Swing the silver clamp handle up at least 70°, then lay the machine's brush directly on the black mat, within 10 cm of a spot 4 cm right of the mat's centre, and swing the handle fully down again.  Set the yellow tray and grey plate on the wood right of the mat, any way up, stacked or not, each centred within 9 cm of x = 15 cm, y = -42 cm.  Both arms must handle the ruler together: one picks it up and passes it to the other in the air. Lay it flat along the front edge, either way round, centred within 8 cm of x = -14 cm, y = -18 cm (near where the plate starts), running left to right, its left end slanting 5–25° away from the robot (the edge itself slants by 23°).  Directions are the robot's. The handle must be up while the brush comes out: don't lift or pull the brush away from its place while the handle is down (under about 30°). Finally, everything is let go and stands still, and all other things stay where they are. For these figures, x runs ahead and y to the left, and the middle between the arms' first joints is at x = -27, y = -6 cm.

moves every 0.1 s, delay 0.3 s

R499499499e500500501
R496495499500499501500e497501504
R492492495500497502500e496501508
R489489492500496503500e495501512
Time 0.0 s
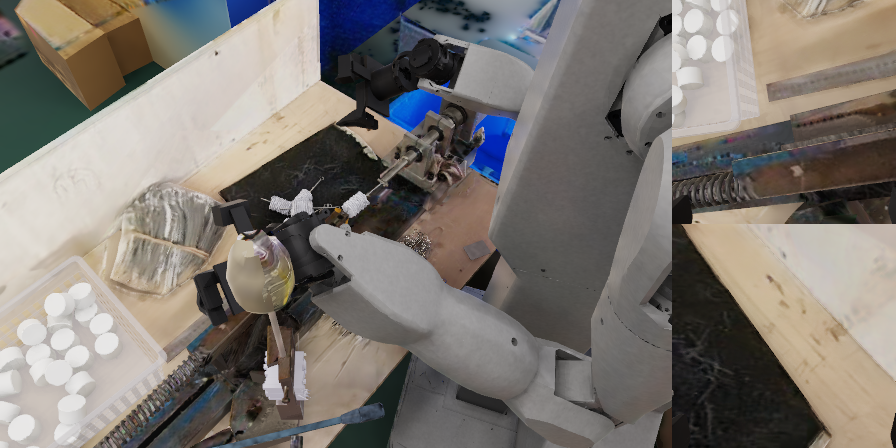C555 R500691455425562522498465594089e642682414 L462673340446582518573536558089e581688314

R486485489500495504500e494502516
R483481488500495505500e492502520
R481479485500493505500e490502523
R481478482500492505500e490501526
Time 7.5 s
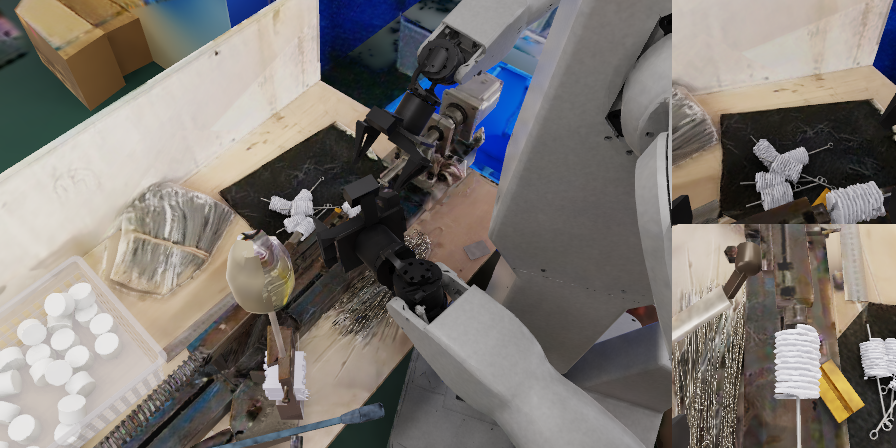C555 R516685403451570449428500569089e622637504 L502673378454531583586492551089e602666254

L522520488503492482500e501480477
L522520488502492483500e500481479
L523521488501493483500e500482481
L522521487500494484500e500483483
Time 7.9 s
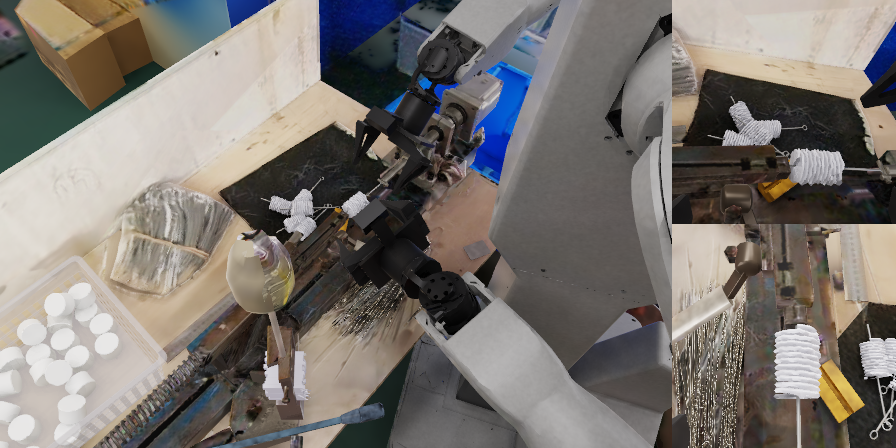C555 R516685403451570449428500569089e622637504 L511680373451536580571464560089e604658244

L519519487499494486500e499485485
L519517489498495487500e499486487
L518514491498496489500e499489489
L514511492499497492500e499491491
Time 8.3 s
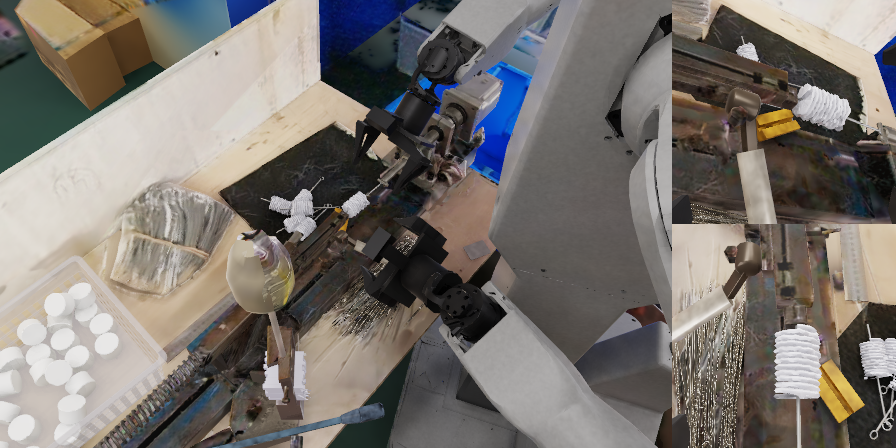C555 R516685403451570449428500569089e622637504 L518688369452545575556450566089e604652238

L511508494499498494500e499493493
L507505496499499496500e499495496
L503502498e499498498
hold
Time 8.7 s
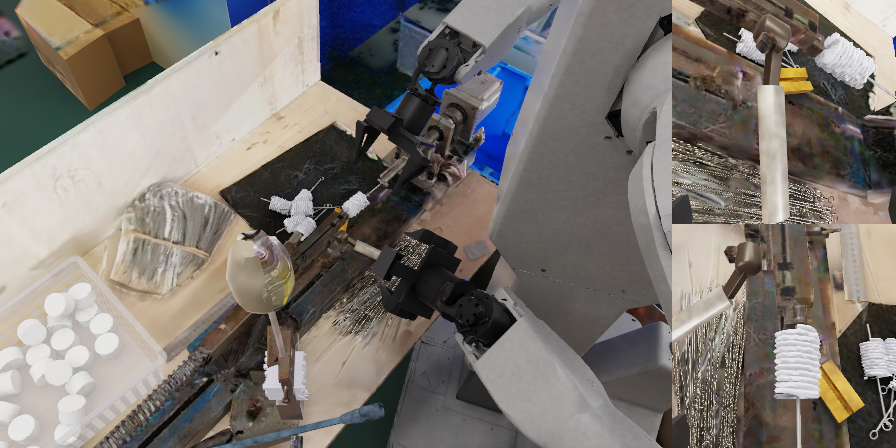C555 R516685403451570449428500569089e622637504 L524693366454552572545444570089e603648234

hold
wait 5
R500500500500500499460 L497505506500499500460
R500500500500500499460 L494511511500499500460
R500500500500500500473 L487517519500500500467
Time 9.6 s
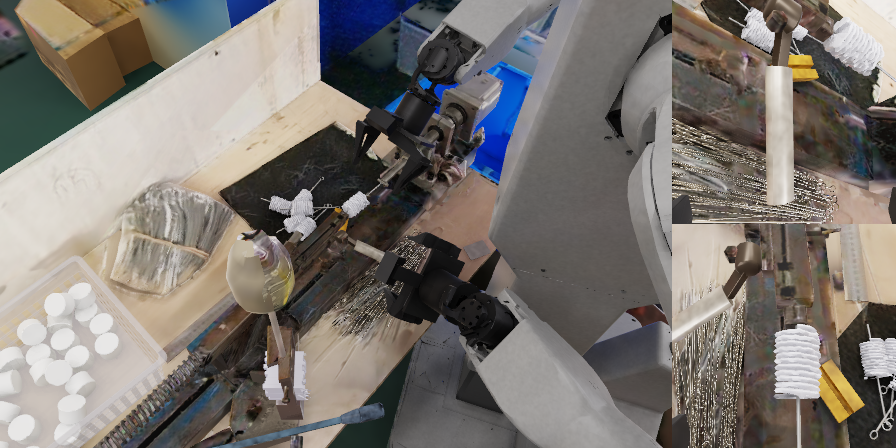C555 R516685403451570449428500569089e622637504 L525694365455554571543443570089e603648234

R500500500500500500494 L480522522500500501487e486530524
L479518522e486527523
L482513518
Re496495504 L486509514
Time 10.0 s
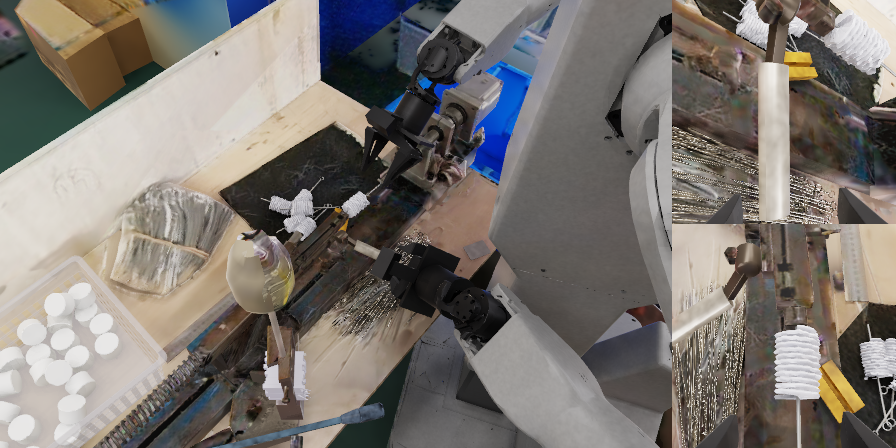C555 R516685403451570449428501569046e622637504 L524698370456554571543443570042e602653238

Re495494504 L491507511
R499499502 L496504507
R498498501 L496501503
L498501501
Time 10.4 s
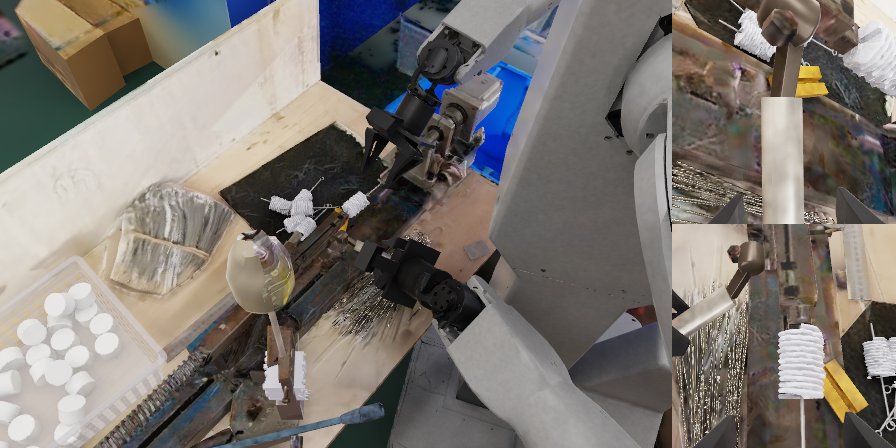C555 R517686402452571448428502569047e621636505 L518704376455554572543443570041e598660245

hold
hold
hold
hold
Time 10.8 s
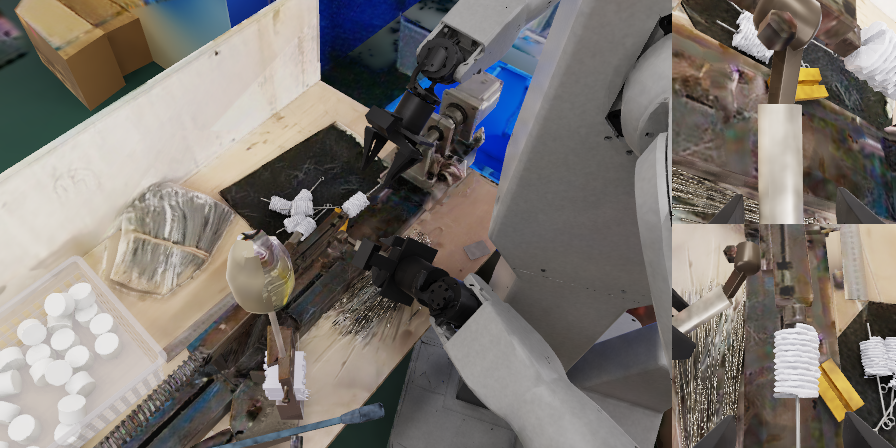C555 R516685403451571449428501569047e621636505 L517704377455554572543443570041e598661246

hold
hold
hold
L500500500500500500495
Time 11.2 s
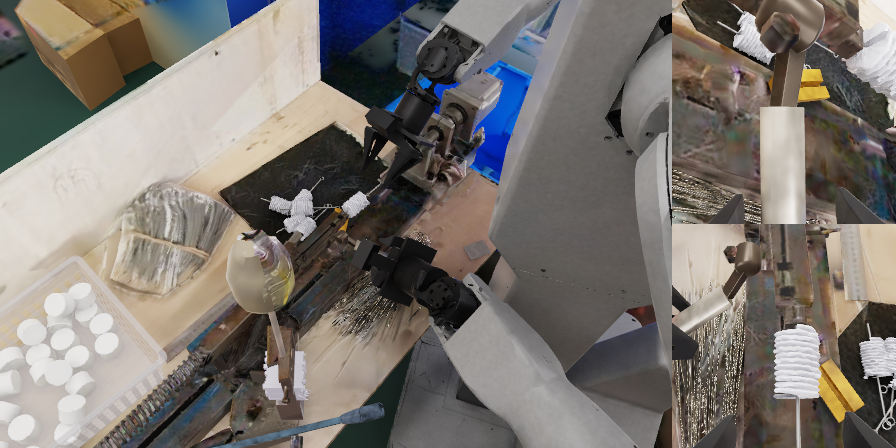C555 R516685403451571449428501569047e620636505 L517704377455554571543443570041e598662246

L500500500500499500495
L500500500500499500490
L501500500500500500490
L501500500500500500490
L500500499500500500490
L500500500500500500490
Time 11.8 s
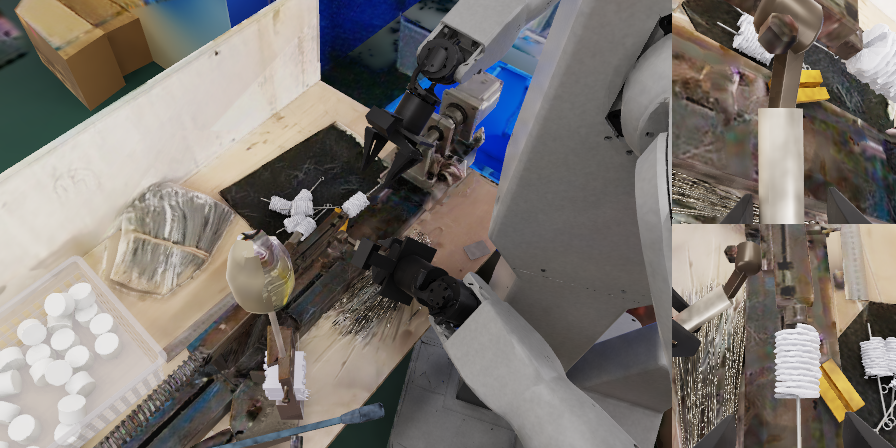C555 R516685403451571449428501569047e620636505 L517704377455553571543443570031e598662246

L500499501501500500490
L501499501501500500490
L501499501500501500495
L501499501500501500495
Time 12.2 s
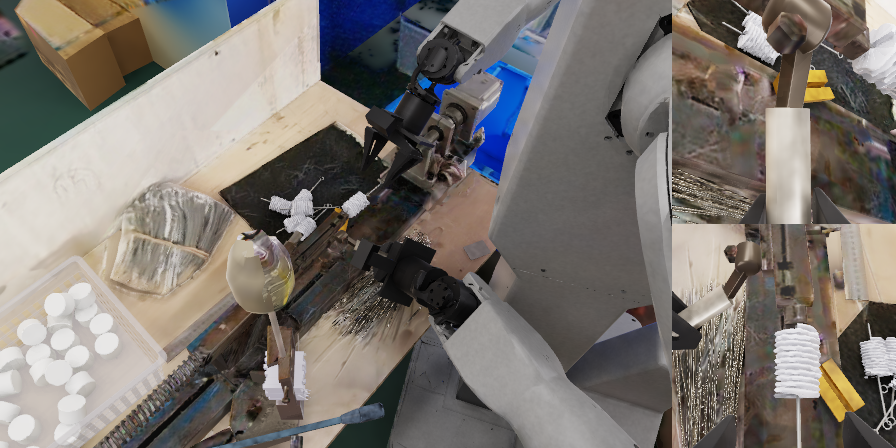C555 R516685403451571449428501569047e620636505 L517705377454554570542444571021e598662246

L500498498498503500495
L500498495496505501505
L499499490491508502500
L498499485487510504500
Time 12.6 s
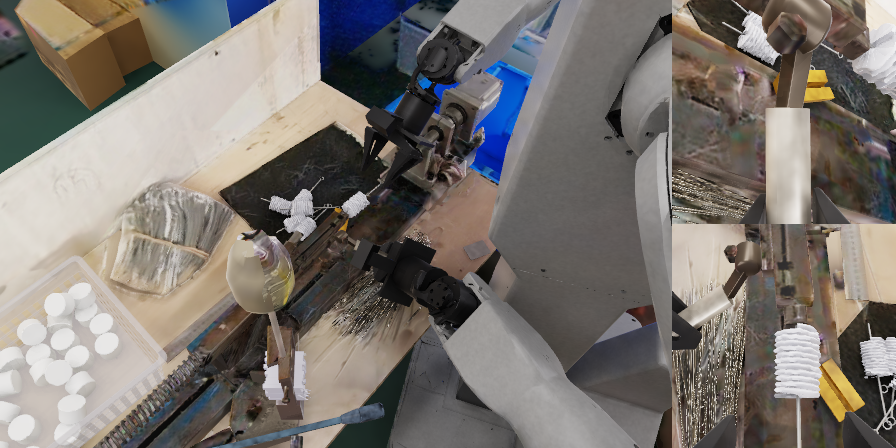C555 R516685403451571449428501569047e620636505 L517705377454554571543444571020e598662246

L497497483484513505500
L495496482483514506500
Re496495503 L493495483483514507500
Re495494504 L492494484484515509500
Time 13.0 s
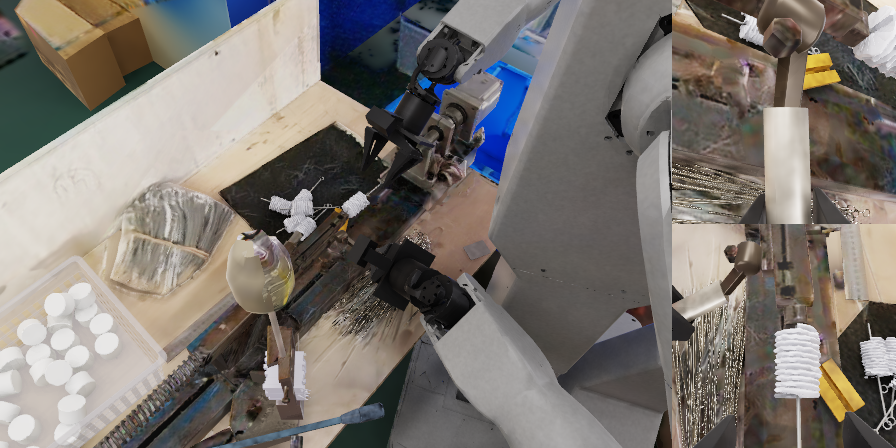C555 R516685403451571449428501569047e620635505 L517704374461561569552453571021e592660242

R498498502 L490492484485516510500
R497498502 L489492484485516510500
L487491486486517510500e446477482
R502502499 L486490487487517510500e441474483
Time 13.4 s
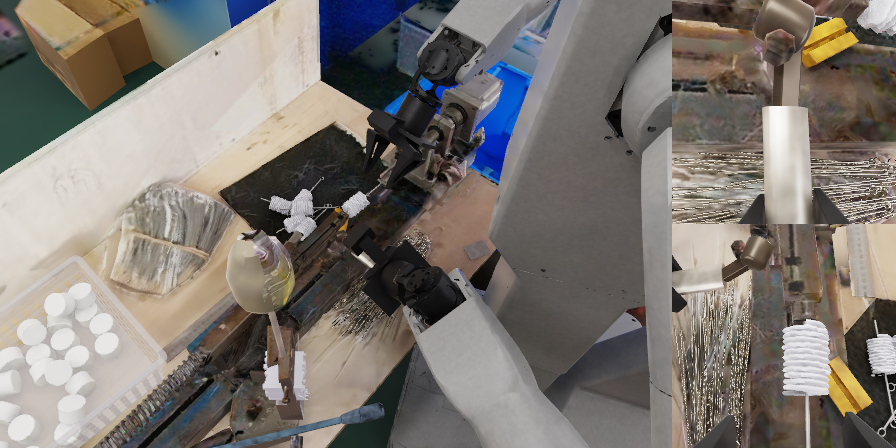C555 R516685402452571449428501569047e620634506 L515702368469572562570473566021e578656236

L484488487487520511500e438469484
L481487488487523513500e440467487
R496505497 L480486490487525514500e441466490
R492511494 L478485491488526514500e441464493
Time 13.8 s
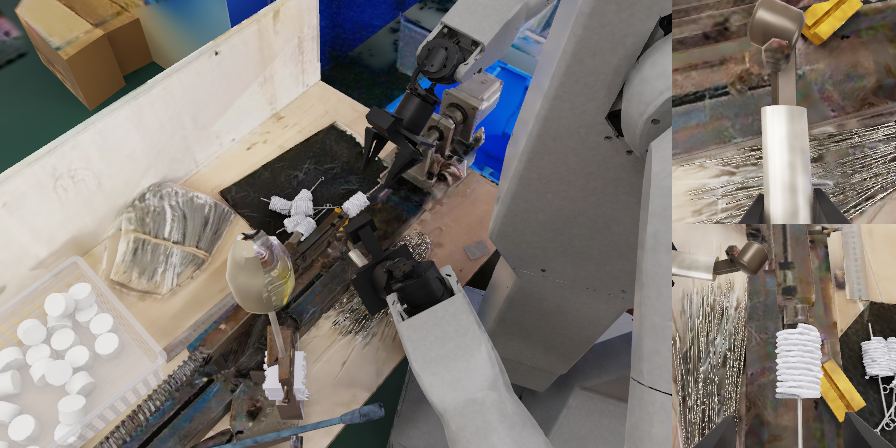C555 R516685403451571449428501569047e619634506 L512700364474578557584490553021e562650231

R486518489e482517492 L477485492488529514500e441461494
R482521486e478520489 L475484493488532515500e441459496
R481516487 L475484494489533514500e445460498
R483512489 L476484495490534513500e448462500
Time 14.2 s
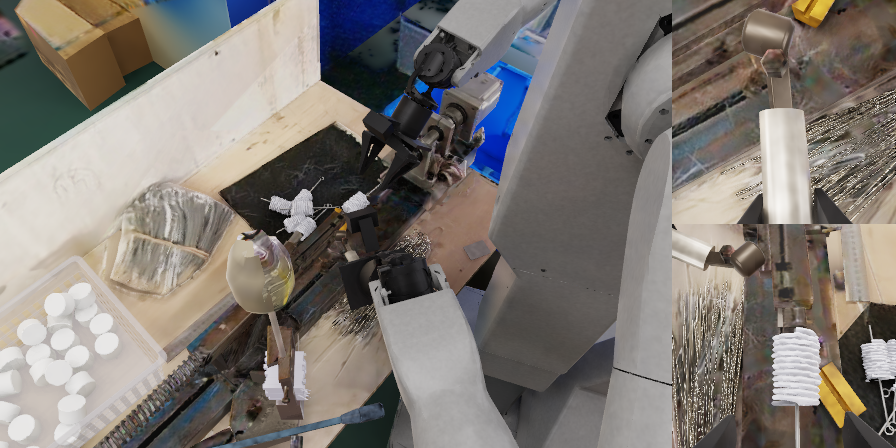C555 R514688401452571449428501569047e617637505 L509697362478582553594505532021e547642228

R490510491 L477485496491531511500e455465501
R494509492 L479486497493528510500e461469502
R496505496 L482489498494522508500e470476501
R498502498 L485491498496515506500e478482501
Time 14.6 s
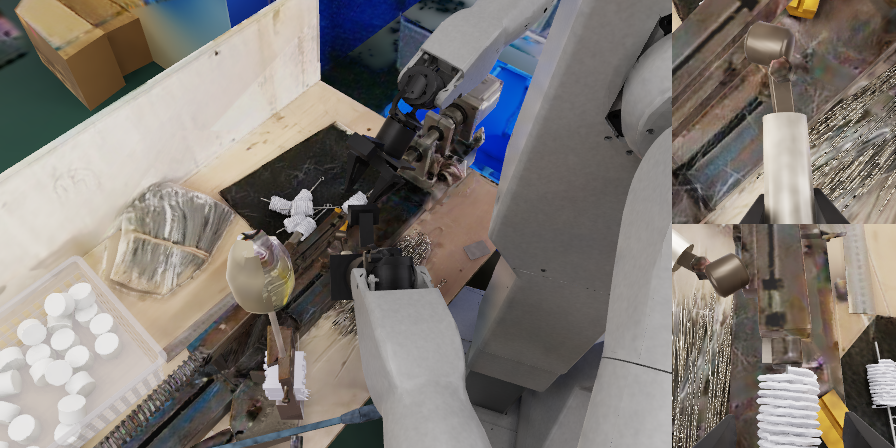C555 R508694397451570449428501569047e611643501 L505695361482584551598515510020e536634227

L489493498497509504500e486488501
L492495499499503503500
L495496501
L496497501
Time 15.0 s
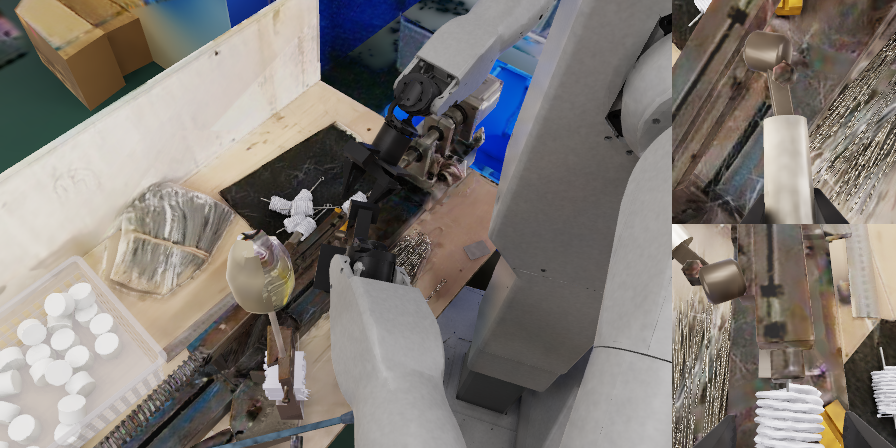C555 R507696395451570448428501569047e610645500 L502693361488586550597520489020e528629228

L497497501
L497497501
L498498500
L498498500
L499498500
L499498500
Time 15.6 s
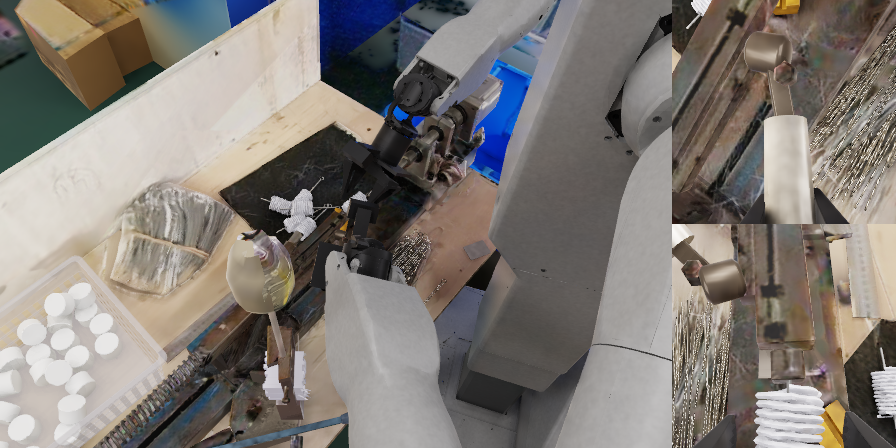C555 R507696395451570448428501569047e610645500 L502693361488586549597521487020e527628228

L499498500
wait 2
R500500500500501500495
R500500500500501500495
R501500500500500500490
R501499500500500500490
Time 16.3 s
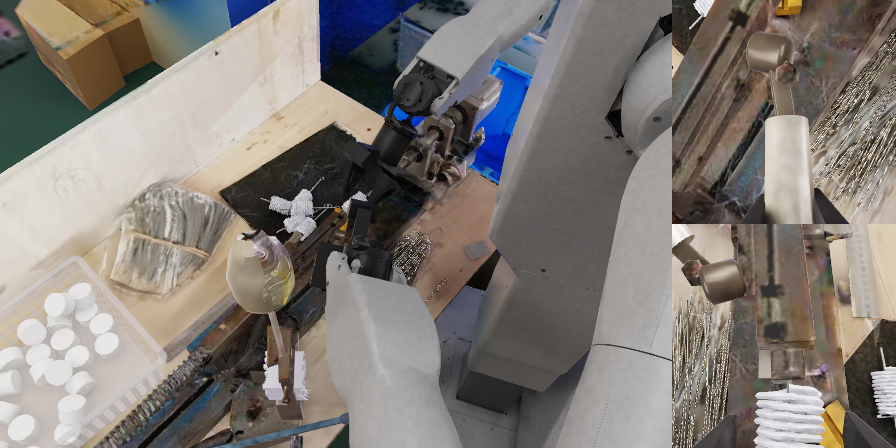C555 R507696395451570449428501570046e610645500 L502693361487586549597521488020e527628228

R500500501500500500490
R501500500500500499490
R500500500500500500490
R500500500500500500490
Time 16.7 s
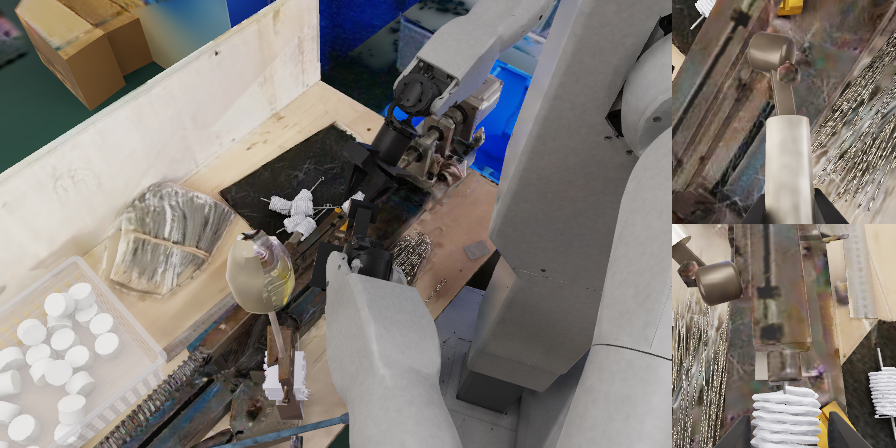C555 R507696395451570449428500570032e610645500 L501693361487586550597522488020e527628228

R500500500500500500490
R500500500500500500490
R500500500500500500495
R500500500500500500495
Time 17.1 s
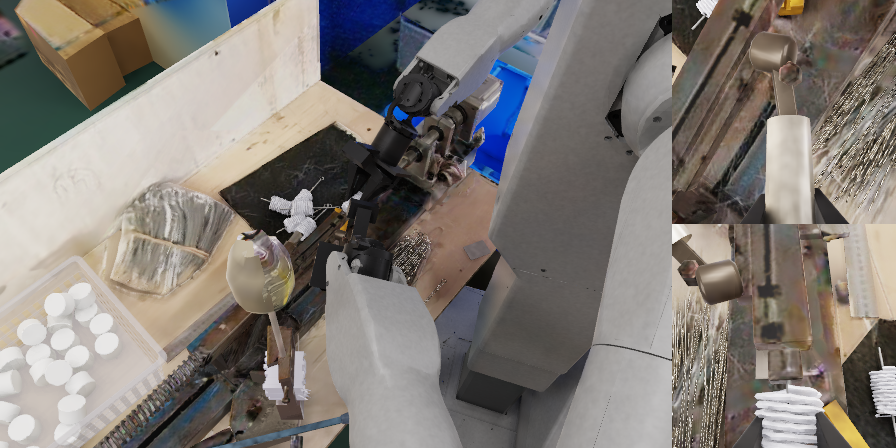C555 R507696396451571449428501570022e610645500 L501693361487586550597522488019e527628228

R500486500500500500495
R500472500500500500505
R494461511500498500500
R488459523500496501500
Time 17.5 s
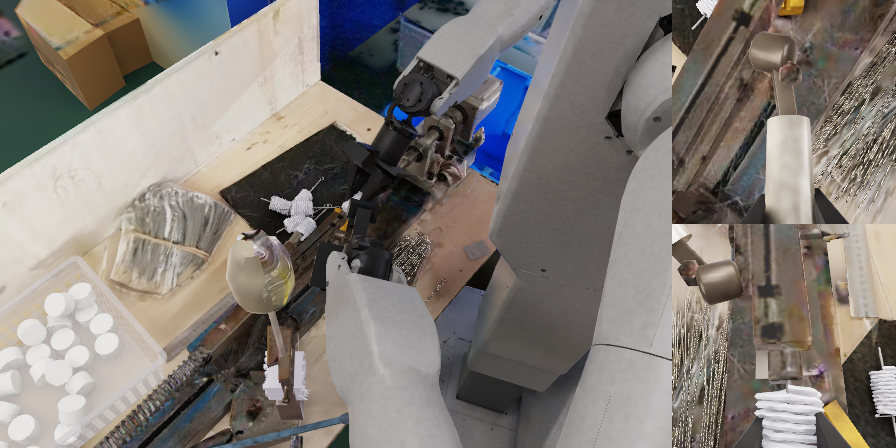C555 R507696395451571449428501570022e610645500 L501693361487586550597522488019e527628228

R477481545501494501500
R472503557502493501500e495463522
R469519564503493501500e495470517
R469519564502492501500
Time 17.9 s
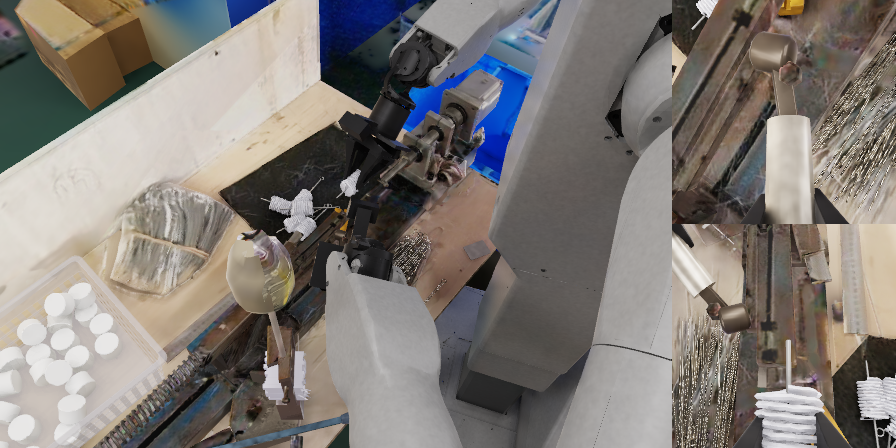C555 R505682399455570445425503566022e608639504 L501693361487586550597522488019e527628228

R467521563502494501500
R469524558501494501500
R475534550500493500500
R476539545500494501500
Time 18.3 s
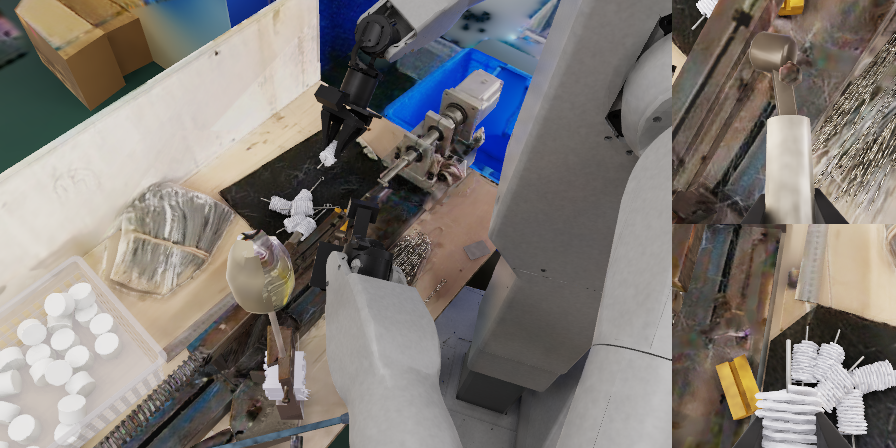C555 R493690425461571441417501555022e605629509 L501693361487586550597522488019e527628228

R484551528500497500500
R491558513500499500500
R497553500
R501546494
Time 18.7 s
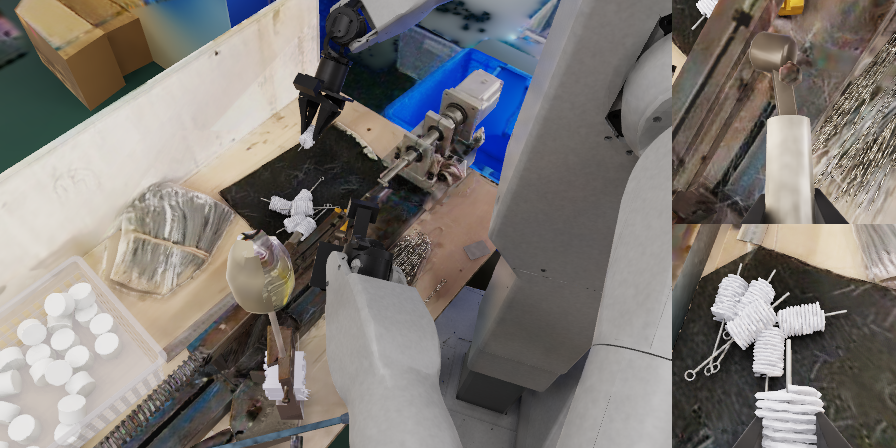C555 R485703442466571438413500549022e601630509 L501693361487586550597522488019e527628228

R502533496
R500524498
R499515499
R499511500
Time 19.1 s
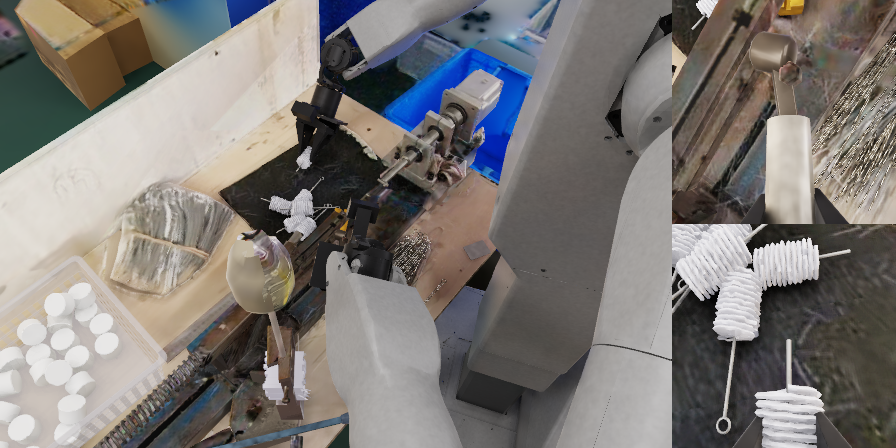C555 R484722444467571437412501547022e597638504 L501693361487586550597522488019e527628228

R499505499
R500502499
hold
hold
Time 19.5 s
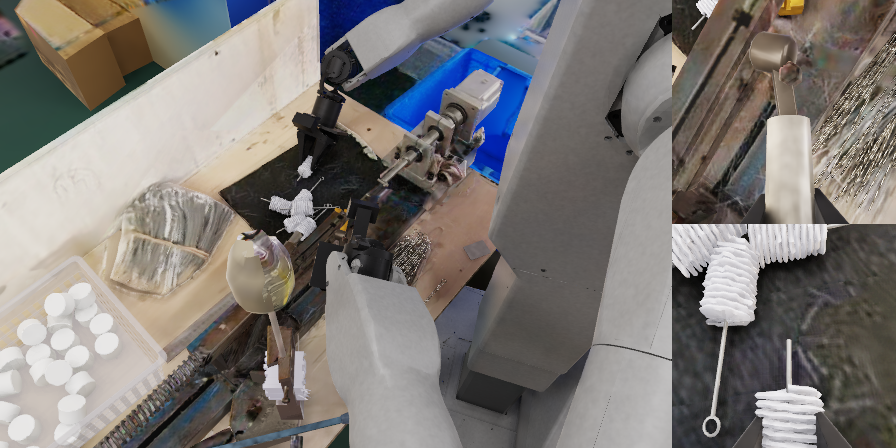C555 R483728444467571437412501548022e596641502 L501693361487586550597522488019e527628228

hold
R500501499500499500523
R500501500500499500523
R499500500500500500515
hold
